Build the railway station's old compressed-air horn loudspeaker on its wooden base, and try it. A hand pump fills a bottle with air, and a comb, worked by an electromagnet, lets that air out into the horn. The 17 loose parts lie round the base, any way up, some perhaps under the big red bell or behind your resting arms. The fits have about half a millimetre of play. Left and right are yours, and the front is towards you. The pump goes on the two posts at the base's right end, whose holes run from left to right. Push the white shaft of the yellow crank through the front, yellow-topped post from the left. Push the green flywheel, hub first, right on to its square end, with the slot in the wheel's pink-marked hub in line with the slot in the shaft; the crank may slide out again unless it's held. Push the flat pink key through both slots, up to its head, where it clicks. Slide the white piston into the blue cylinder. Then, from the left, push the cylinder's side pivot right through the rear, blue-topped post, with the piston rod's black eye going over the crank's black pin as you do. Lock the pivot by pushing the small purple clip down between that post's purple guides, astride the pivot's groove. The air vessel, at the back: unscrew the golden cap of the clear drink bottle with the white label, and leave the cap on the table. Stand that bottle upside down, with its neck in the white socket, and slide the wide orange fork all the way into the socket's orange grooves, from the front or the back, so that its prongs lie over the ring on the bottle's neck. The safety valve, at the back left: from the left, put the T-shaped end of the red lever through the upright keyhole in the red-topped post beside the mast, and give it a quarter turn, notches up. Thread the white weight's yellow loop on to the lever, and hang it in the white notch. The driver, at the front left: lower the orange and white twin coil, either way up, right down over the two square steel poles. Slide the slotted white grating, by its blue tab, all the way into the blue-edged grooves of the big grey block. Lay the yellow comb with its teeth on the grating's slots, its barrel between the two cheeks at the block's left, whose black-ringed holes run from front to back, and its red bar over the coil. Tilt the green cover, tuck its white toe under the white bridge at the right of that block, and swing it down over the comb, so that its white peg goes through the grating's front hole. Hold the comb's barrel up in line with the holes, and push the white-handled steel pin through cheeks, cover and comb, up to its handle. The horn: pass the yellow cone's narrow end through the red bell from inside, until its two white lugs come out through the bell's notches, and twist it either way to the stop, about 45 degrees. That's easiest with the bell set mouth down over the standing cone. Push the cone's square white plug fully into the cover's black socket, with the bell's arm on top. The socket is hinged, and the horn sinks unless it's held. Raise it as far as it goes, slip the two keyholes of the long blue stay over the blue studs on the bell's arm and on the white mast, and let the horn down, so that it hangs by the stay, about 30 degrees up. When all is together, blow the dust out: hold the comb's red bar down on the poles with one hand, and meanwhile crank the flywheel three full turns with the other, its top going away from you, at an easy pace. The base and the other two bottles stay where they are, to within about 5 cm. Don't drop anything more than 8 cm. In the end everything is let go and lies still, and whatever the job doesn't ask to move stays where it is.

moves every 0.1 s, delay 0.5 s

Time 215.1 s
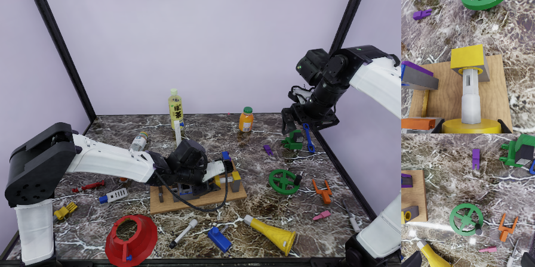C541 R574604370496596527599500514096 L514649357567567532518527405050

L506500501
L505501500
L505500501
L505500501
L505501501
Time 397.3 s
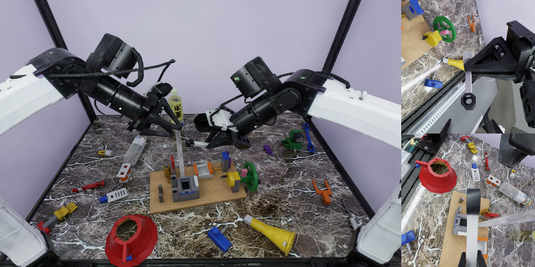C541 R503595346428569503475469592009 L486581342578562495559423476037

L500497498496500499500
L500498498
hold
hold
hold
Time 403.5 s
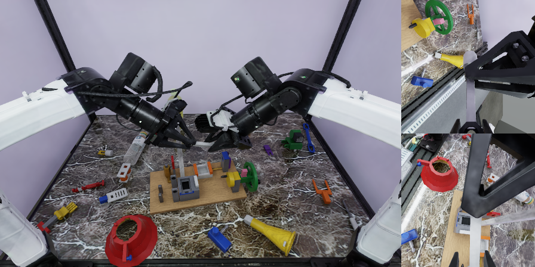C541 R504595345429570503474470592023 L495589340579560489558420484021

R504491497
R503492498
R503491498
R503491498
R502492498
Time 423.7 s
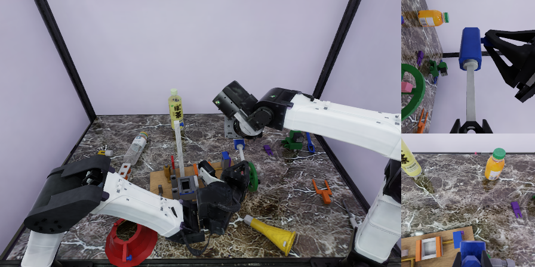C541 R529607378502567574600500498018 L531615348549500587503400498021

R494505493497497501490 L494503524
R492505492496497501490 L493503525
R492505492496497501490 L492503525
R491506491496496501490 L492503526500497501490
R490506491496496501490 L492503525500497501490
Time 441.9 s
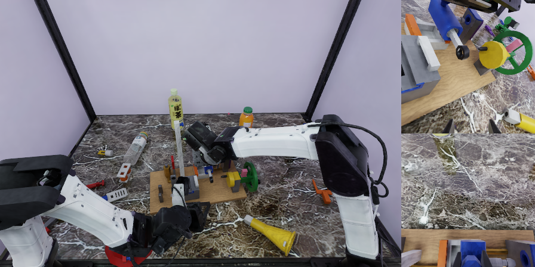C541 R503641381489573567599499516017 L502649337557539573578446468034

R501497501
R503497502
R504497503
R506496503500501500490
R505497502
R504497500
R503497499
R503497499
R503497499
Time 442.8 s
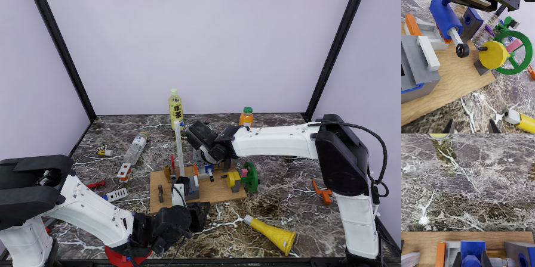C541 R503641382490573568599500515017 L502649337557539573578446468034

R503497499
R502497499
R502497499
R502497498
R502497498
R502497498
R502497498
R502497499
R501497499
R501497499
R501498499
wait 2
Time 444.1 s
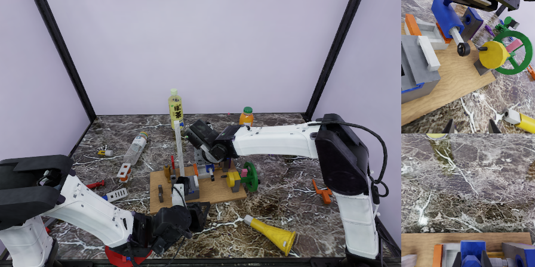C541 R504641383490573567599499515017 L502649337557539573578446468034

hold
hold
R498503499
R496505498500499499490
R495506497
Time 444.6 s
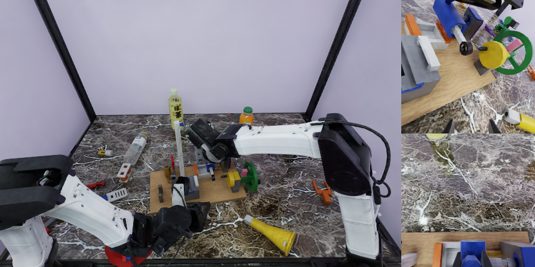C541 R505640383490573568599500515017 L502649337557539573578446468034

R495506497
R496505498
R496505499
R497506499
R497505499
R497505499
R497505499
R497505499
R498505500
R499504501
R500502502
R500499502
R500498502
R500498502
R500498502
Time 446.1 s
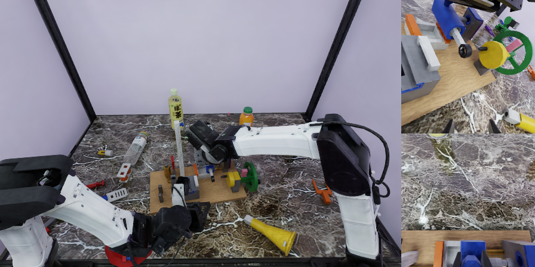C541 R504641382490574567599499516017 L502649337557539573578446468034

R500498502
R500498501
R501498501
hold
hold
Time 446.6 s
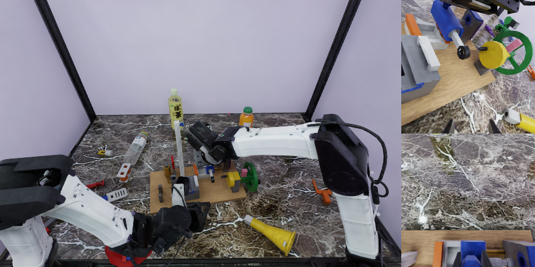C541 R504642382490574567599499516017 L502649337557539573578446468034

hold
R502497502
R504496504500501501490
R504495504
R504494504
R506494504
R507494504501501501490
R509494504
R509495503500502501490
R511495503
R512494503
R511494502
R510495501
R509494500
R509494500
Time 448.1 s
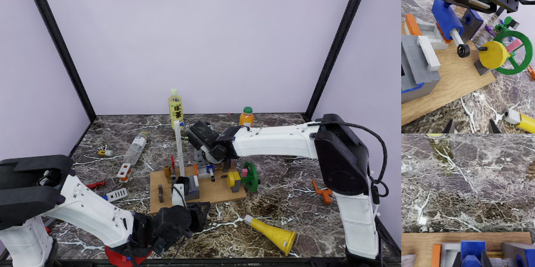C541 R505642383491573568599499515017 L502649337557539573578446468034

R509493500
R509493500
R509493500
R508494500
R508496501
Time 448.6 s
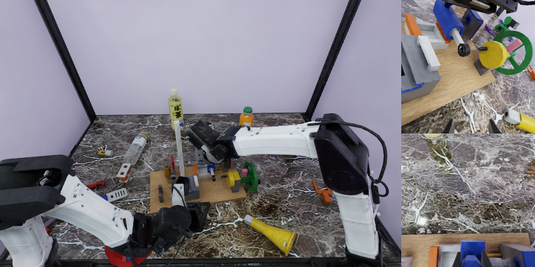C541 R505642383491573568599499514017 L502649337557539573578446468034

R506499501
R502501501
hold
R497499499
R496499499
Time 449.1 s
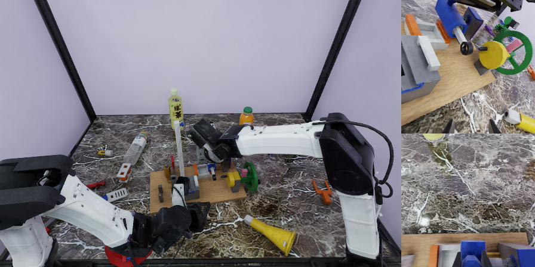C541 R506640383490573568599501514017 L502649337557539573578446468034

R496499499
R496499500
R496499500
R496499500
R497499500
R498499501
R498499501
R498499501500499500490
R499499500500498500490
R499500499499496500490
R499500498498495500490
R499500497497494500490
R498499497497495501490
R498499497497495502490
R498499497497496503490
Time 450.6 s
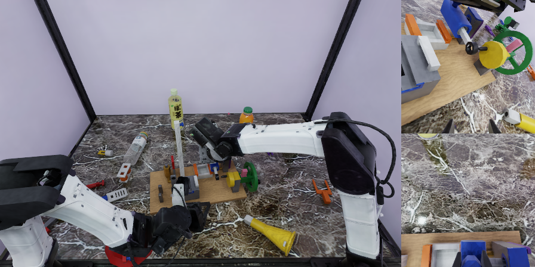C541 R509641384492574567599499513017 L502649337557539573578446468034

R499498497497497503490
R499498498497498504490
R499498498497499504490
R499499498498499503490
R499499498
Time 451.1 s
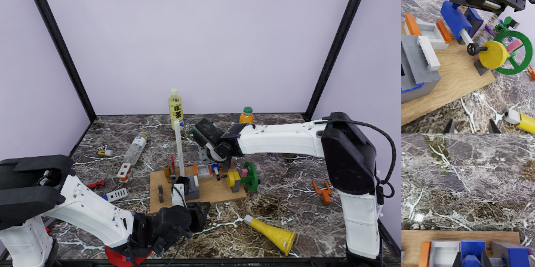C541 R508641383492574566598496517017 L502649337557539573578446468034

hold
hold
hold
hold
hold
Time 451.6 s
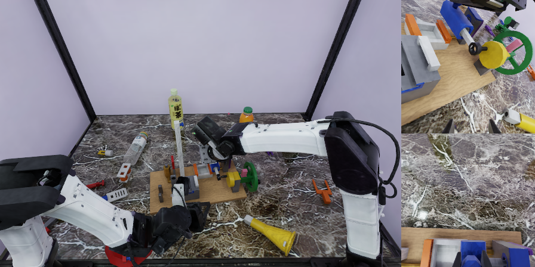C541 R508641383488576564598499519017 L502649337557539573578446468034

hold
R500500499
hold
R503500500
R504500501
R506500501
R507500501499501500490
R509500501
R510500502
R512501502500502498490
R513501503500503498490
R514501503500503497490
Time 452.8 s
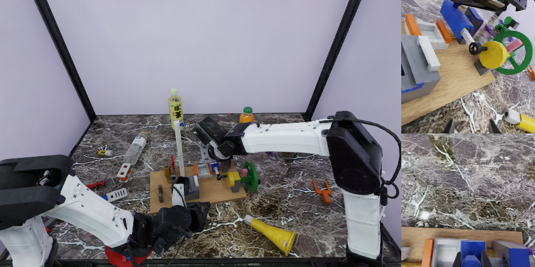C541 R508640383487575564598501520017 L502649337557539573578446468034

R514501503500504497490
R513501503500503496490
R512501503500503496490
R512501503500503496490
R512501503500503496490
